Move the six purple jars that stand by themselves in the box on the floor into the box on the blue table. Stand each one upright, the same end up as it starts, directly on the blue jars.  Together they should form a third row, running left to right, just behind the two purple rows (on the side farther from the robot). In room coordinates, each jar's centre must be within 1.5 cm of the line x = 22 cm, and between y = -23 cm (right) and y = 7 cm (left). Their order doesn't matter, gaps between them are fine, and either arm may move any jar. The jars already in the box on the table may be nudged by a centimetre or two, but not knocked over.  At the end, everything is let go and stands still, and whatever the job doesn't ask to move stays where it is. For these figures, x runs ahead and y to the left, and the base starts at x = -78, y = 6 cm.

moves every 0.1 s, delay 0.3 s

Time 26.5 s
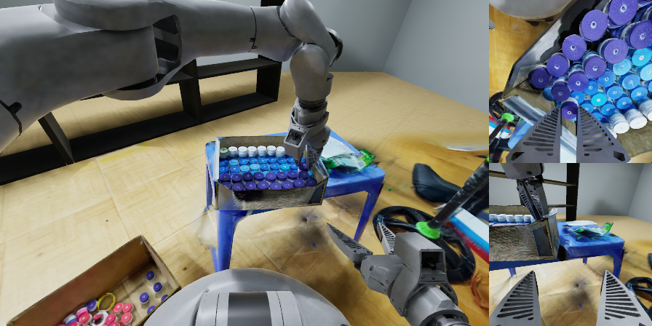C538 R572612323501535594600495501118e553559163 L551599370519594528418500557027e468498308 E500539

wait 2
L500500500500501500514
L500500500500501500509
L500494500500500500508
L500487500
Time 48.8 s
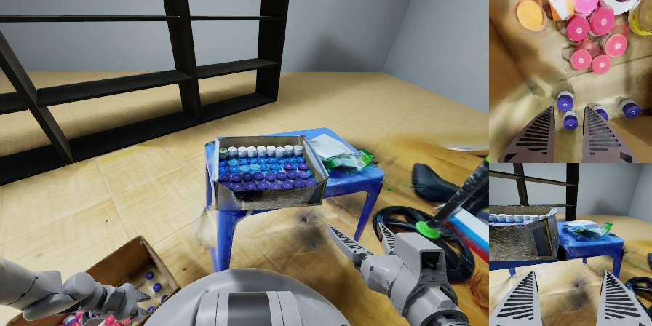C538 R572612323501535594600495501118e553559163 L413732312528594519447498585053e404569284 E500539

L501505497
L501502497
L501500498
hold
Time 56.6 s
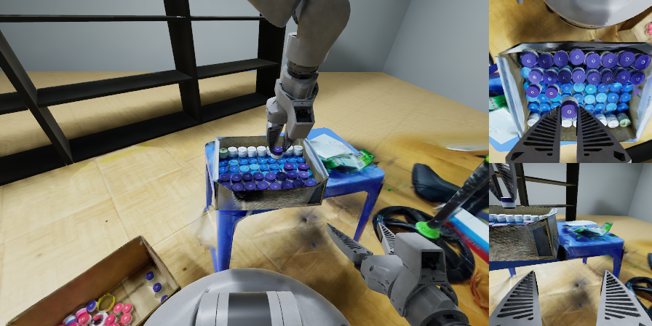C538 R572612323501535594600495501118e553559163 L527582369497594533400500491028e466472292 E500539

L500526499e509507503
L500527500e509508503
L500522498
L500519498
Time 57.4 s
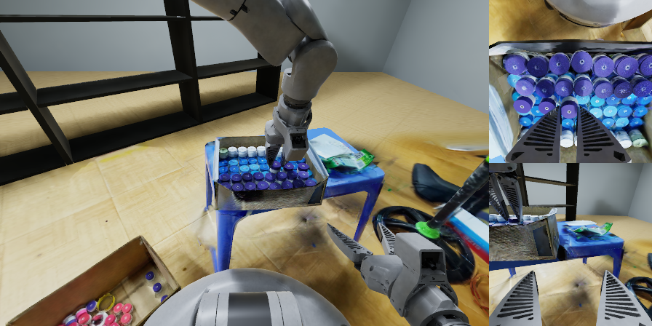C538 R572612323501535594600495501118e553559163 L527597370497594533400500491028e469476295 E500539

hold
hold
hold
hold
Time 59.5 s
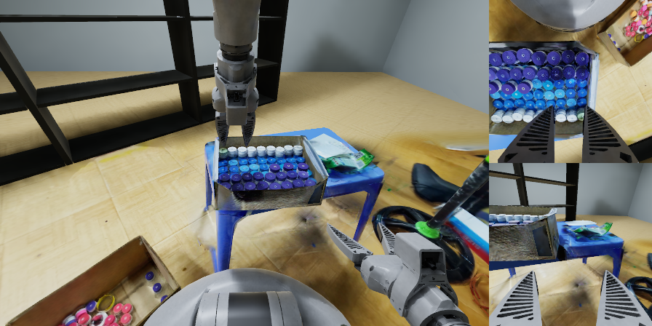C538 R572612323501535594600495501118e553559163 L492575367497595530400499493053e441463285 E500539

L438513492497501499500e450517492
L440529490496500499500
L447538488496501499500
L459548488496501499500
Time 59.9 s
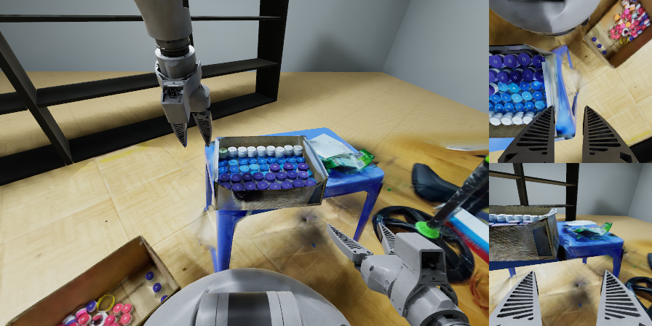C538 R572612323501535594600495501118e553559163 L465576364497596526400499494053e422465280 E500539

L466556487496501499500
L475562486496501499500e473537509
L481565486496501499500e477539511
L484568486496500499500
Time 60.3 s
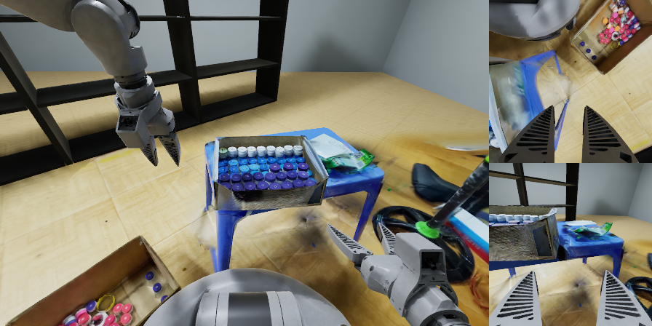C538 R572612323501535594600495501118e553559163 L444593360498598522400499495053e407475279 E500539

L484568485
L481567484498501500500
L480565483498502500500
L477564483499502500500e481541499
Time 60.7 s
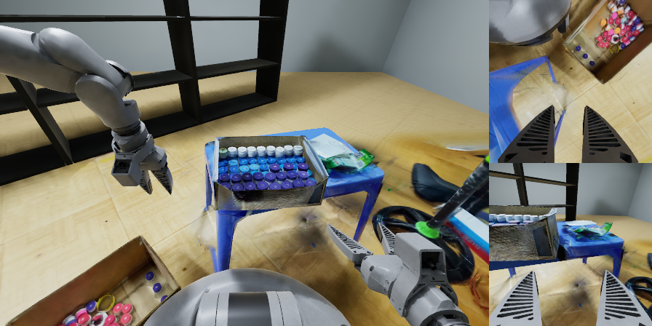C538 R572612323501535594600495501118e553559163 L436618356498598518400499497053e399489282 E500539

L474563482500502499500e480542495
L469564476500502499500
L466560478502502500500
L464557480504503499500
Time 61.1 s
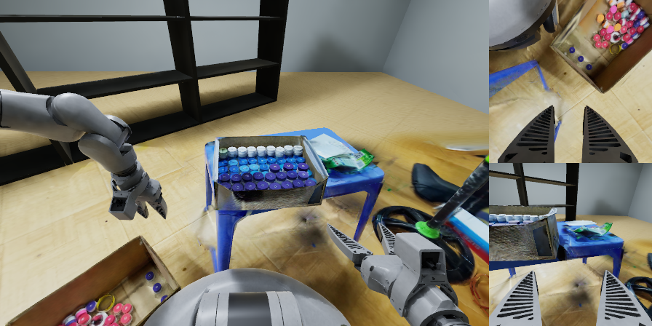C538 R572612323501535594600495501118e553559163 L427644351499598519400499501053e394502284 E500539

L462556480504503499500
L464557483504502499500
L467560486505503499500
L474558489503503500500
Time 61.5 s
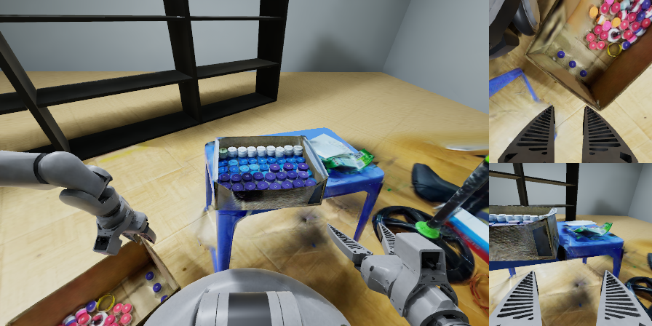C538 R572612323501535594600495501118e553559163 L414668343501597523400499507053e388516280 E500539

L480556492502502501500
L488550499502502500500
L492548499502502500500
L495546501
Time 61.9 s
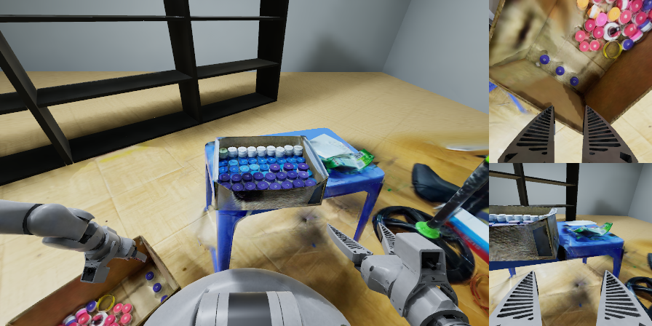C538 R572612323501535594600495501118e553559163 L402690339503596529401500510053e388529281 E500539

L497545502501501500500
L500539503
L501534502500501500500
L502526503
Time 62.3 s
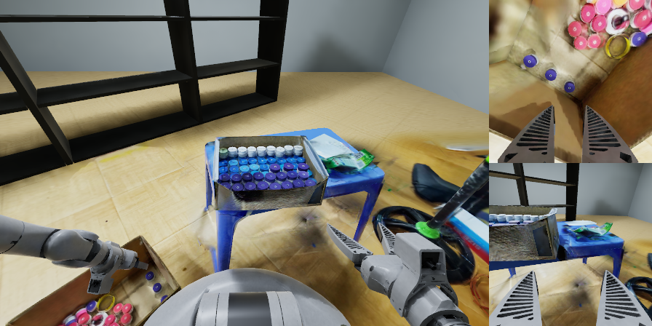C538 R572612323501535594600495501118e553559163 L399708341504594533401500512053e395544288 E500539

L502521503e511523499
L502515503501501500500e508517498
L499514496
L500507499
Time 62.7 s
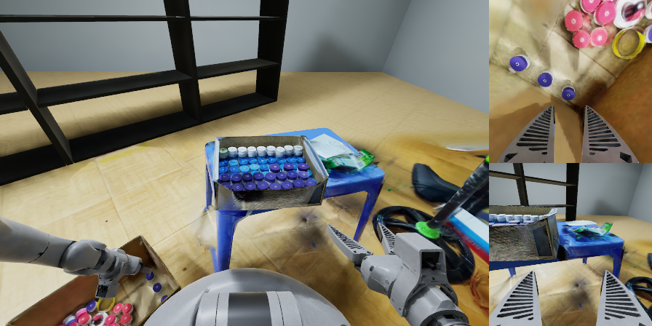C538 R572612323501535594600495501118e553559163 L399719344504594533401500513053e403556291 E500539

L501502502
L501500503
L501499503
L501499503
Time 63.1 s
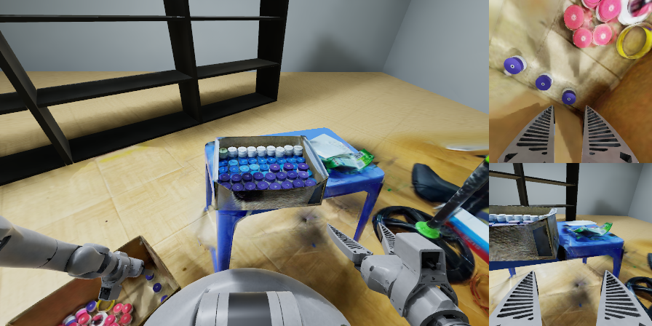C538 R572612323501535594600495501118e553559163 L399724343504594533401499515053e405561291 E500539

L501499503
L501499502
hold
hold
L500503502
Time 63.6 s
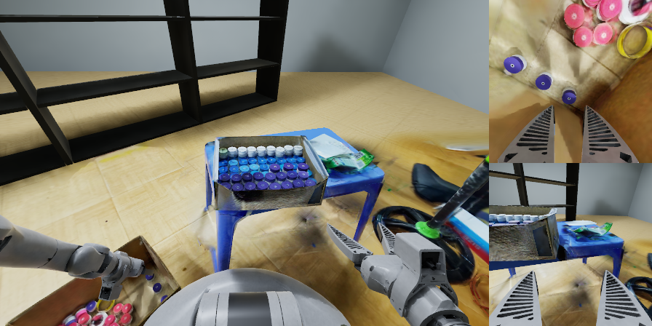C538 R572612323501535594600495501118e553559163 L399724343504594534401500514053e405561291 E500539

L500506502
L500511500
L500514499
L500516499
L501518498
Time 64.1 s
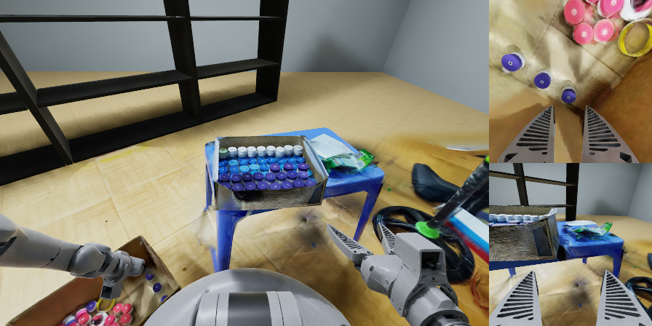C538 R572612323501535594600495501118e553559163 L399725344504594534401500514053e407563291 E500539

L501517497
L501516496
L500513496
L500511495
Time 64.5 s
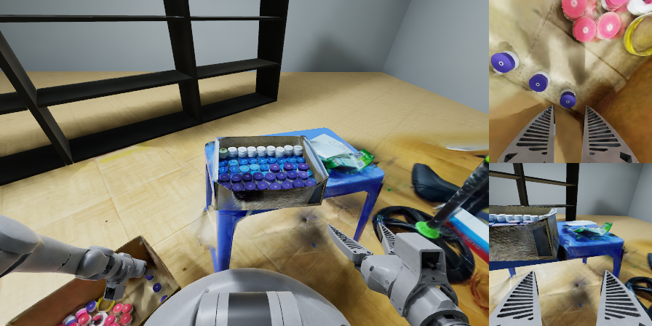C538 R572612323501535594600495501118e553559163 L399730345504594535401500514053e412570291 E500539

L500508495
L500506496
L500504497
L500502497
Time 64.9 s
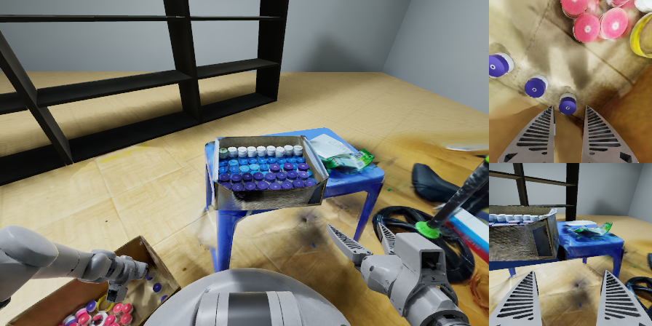C538 R572612323501535594600495501118e553559163 L399735345504594534401500514053e417576289 E500539

L500501497
L500501498
L499501498
hold
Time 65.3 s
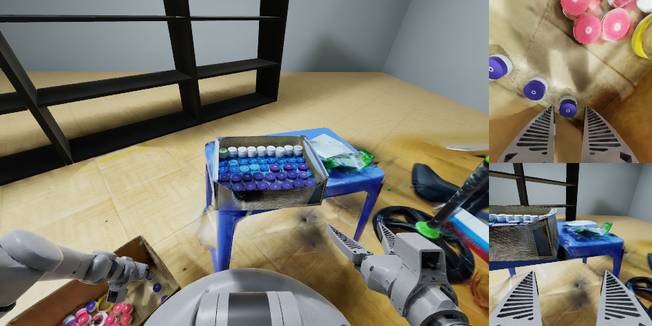C538 R572612323501535594600495501118e553559163 L399736345505594534401500514053e419577289 E500539

hold
hold
hold
hold
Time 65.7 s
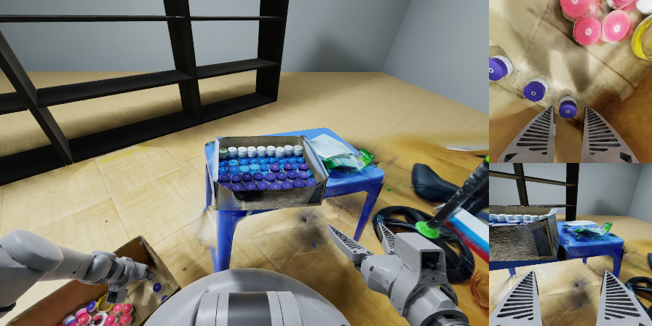C538 R572612323501535594600495501118e553559163 L399736344504594534401500514053e419577289 E500539

hold
L500500500500500500460
L500500500500500500460
L501500500500500500466
L500499500500500500473
L500497499500500500473
L499494499500500501473
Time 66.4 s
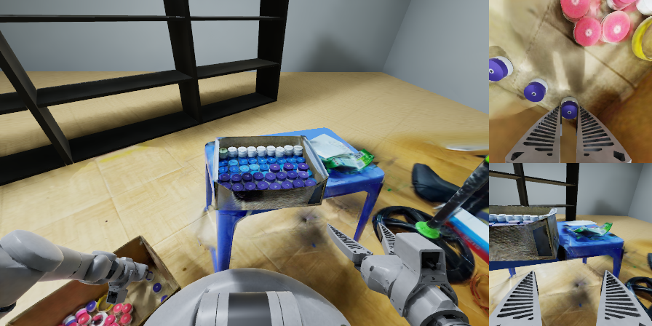C538 R572612323501535594600495501118e553559163 L399736344504594534401500514027e419577289 E500539

L497491500
L497489501
L497486501
L497483500500500500490
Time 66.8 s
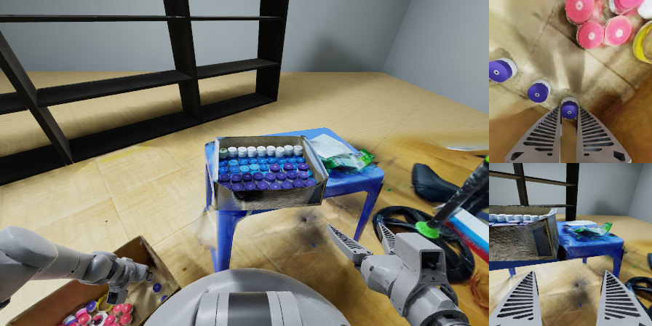C538 R572612323501535594600495501118e553559163 L400735343504594533401500514027e416575289 E500539

L497478500
L496474499
L497469499500499501490
L497465499
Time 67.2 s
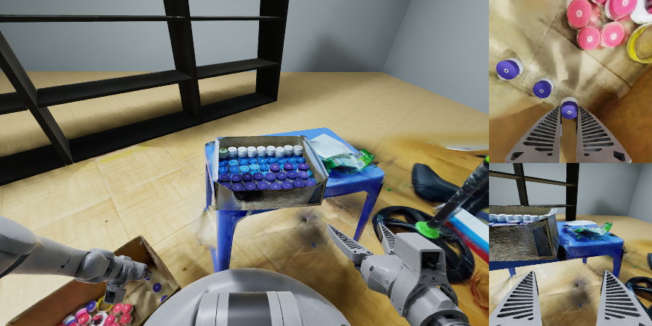C538 R572612323501535594600495501118e553559163 L400730342505594533401500514027e410567291 E500539

L499461499499499500490
L499459499
L501453502500499501490
L503450501499499501490
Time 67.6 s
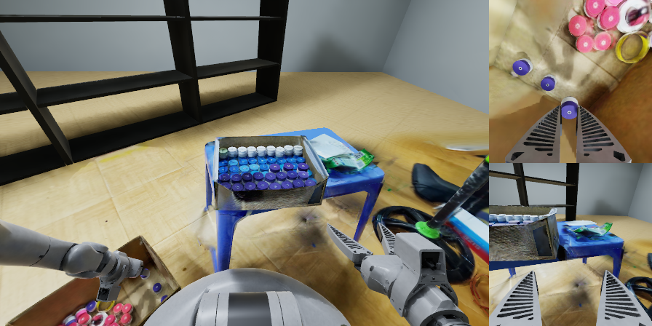C538 R572612323501535594600495501118e553559163 L400718340504595531401500513027e401554290 E500539

L508445504499498500490e474459475
L509442505499498500490e475461471
L515438505498497500490
L521434509497496501490
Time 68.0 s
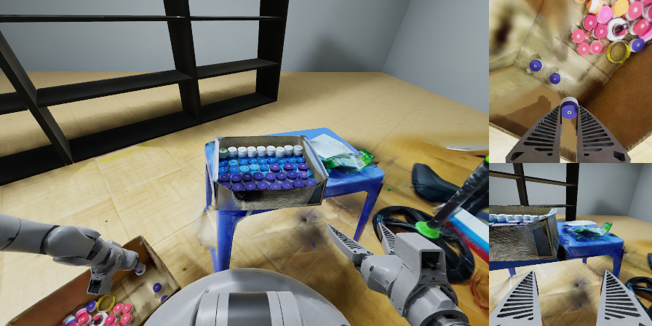C538 R572612323501535594600495501118e553559163 L402701338503596529401500512027e392538285 E500539

L530435516497496500490
L535438521497497500490
L536441521497497501490
L536441521497497501490
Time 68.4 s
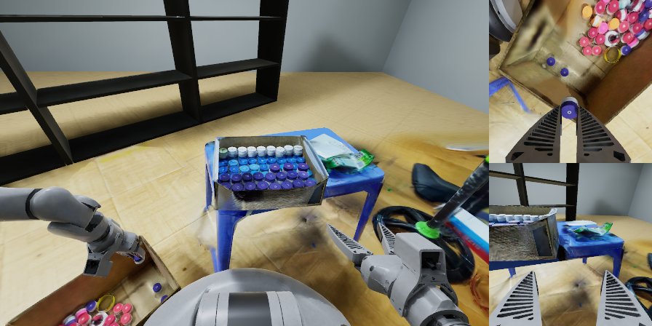C538 R572612323501535594600495501118e553559163 L409677339501597523400500506027e385524277 E500539

L533440520498498501490
L530438519499499501490
L527436517500499501490
L524435517501499501490
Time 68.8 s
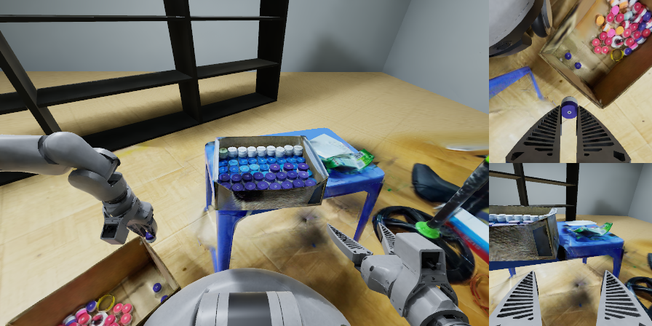C538 R572612323501535594600495501118e553559163 L423654346500598518400500500027e388512280 E500539

L521433516e504479496
L518432516503499501490e504480495
L514438510
L515434513503499501490
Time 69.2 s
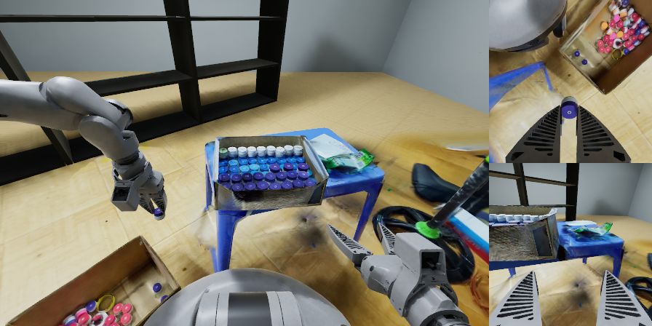C538 R572612323501535594600495501118e553559163 L434628352500599516400500497027e392501282 E500539

L519432515505500501490
L523434514505500501490
L532441514505499501490
L540446515505498501490
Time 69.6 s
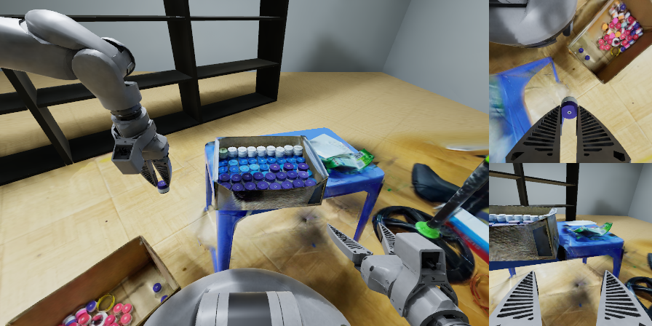C538 R572612323501535594600495501118e553559163 L442603356499598518400500495027e396492280 E500539

L550458513505499501490e540463506
L557468512505499501490e547464508
L563480510505499502490
L566492508504499502490
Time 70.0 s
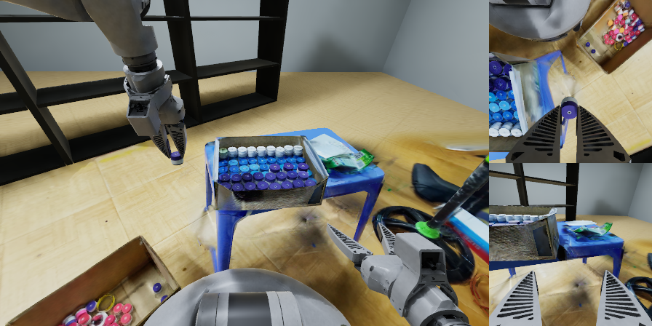C538 R572612323501535594600495501118e553559163 L457581361499597523400501494027e405480281 E500539

L566503505503499501490
L565508505503500501490
L559511504503500501490e554493509
L553512503e553495505
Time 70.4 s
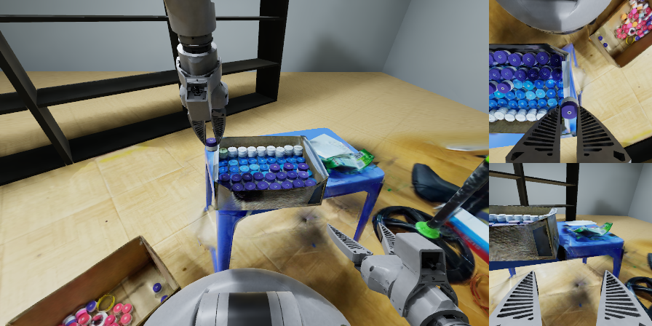C538 R572612323501535594600495501118e553559163 L483573365498596529400500492027e424470286 E500539

L542510504503499501490
L536512503
L526514501
L517515501e524501500
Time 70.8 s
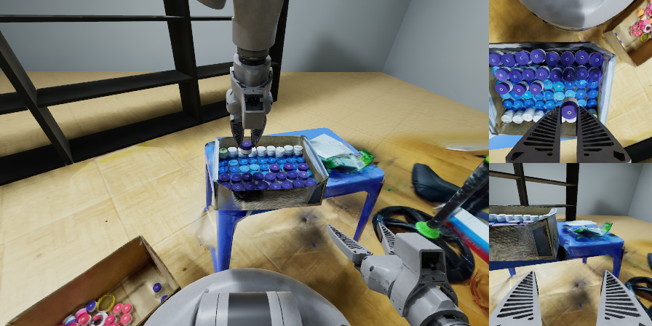C538 R572612323501535594600495501118e553559163 L506577368497595532400500492027e443469291 E500539

L508509500e515498497
L501500502
L499498502
L499499502
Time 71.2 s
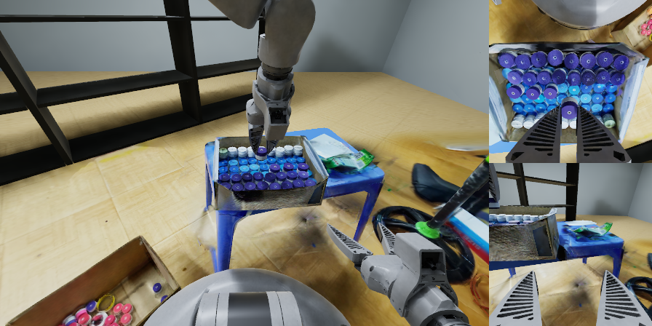C538 R572612323501535594600495501118e553559163 L515583368497594533400500492027e453470293 E500539

L499499502
L499499502
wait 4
L500506500
L500512500
L500519499
L500523499e507504503
L500525498e508505503
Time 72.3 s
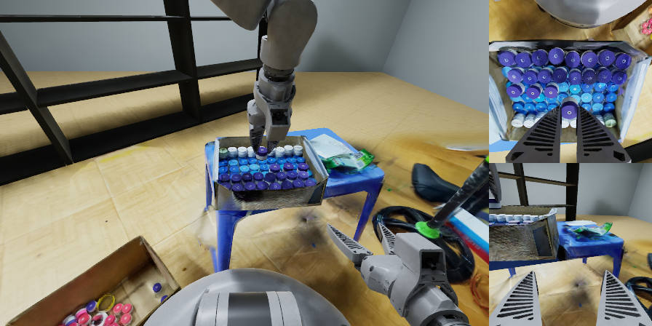C538 R572612323501535594600495501118e553559163 L516583369497594533400500491027e455470293 E500539

L500524497
L500522497
L500519498
L500514498
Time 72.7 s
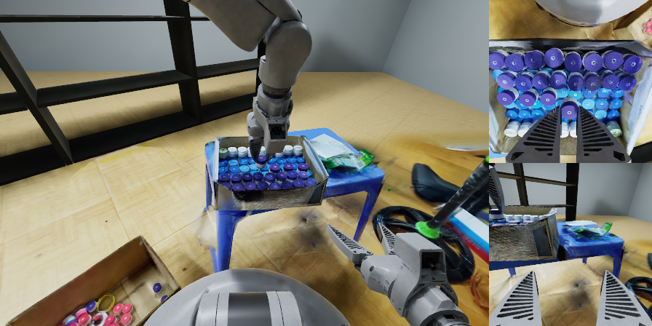C538 R572612323501535594600495501118e553559163 L515592369497594534400500491027e457472294 E500539

L500511498
L500507498
L500504498
L500502499
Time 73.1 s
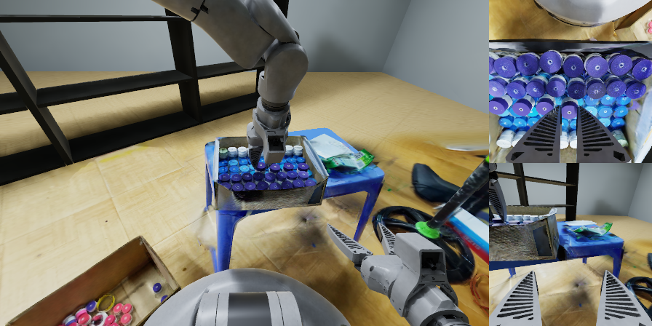C538 R572612323501535594600495501118e553559163 L515598369497594534400500491027e458474296 E500539

L500502499
L500502499
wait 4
L500500500500500500514
L500500500500500500508
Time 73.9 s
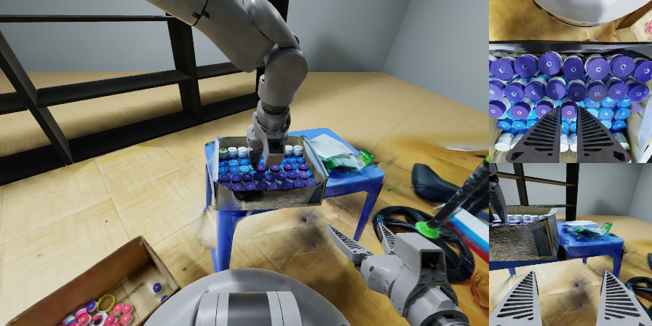C538 R572612323501535594600495501118e553559163 L516599369497594533400500491027e458475296 E500539

L500500500500500500507
hold
hold
hold
L500493500
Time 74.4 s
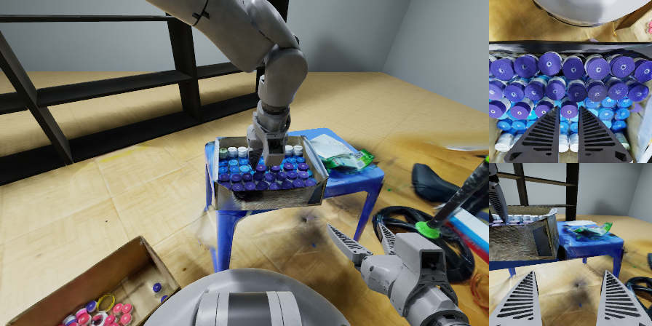C538 R572612323501535594600495501118e553559163 L516599368497594533400500491034e458474296 E500539

L500487500
L499475500
L499466500
L495457502501499500521
L491452502501500500521
L468460500499500499511
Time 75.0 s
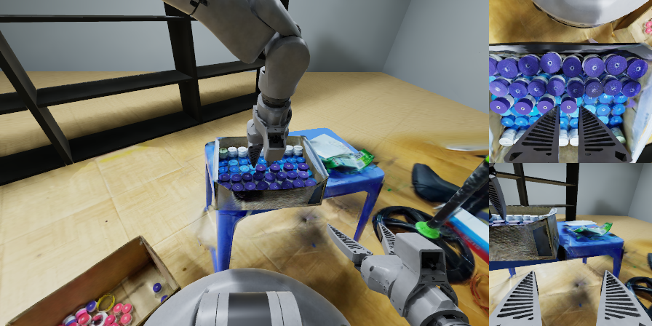C538 R572612323501535594600495501118e553559163 L515594368496594533400499492034e457472294 E500539

L446472498
L432481496497500499500
L432484496497501499500
L431489496497500499500
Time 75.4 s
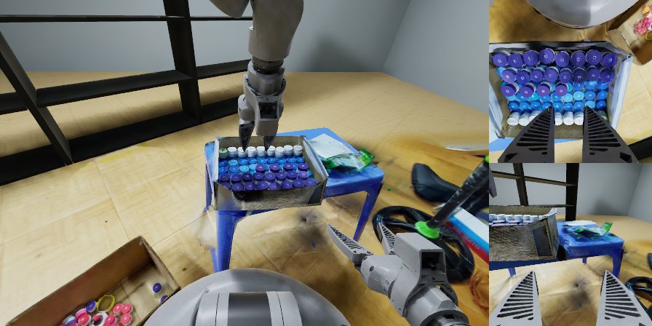C538 R572612323501535594600495501118e553559163 L506579368496595532400499492053e448467289 E500539

L432492495497500499500
L433502494497501499500
L434511493497501499500
L442527490496501498500
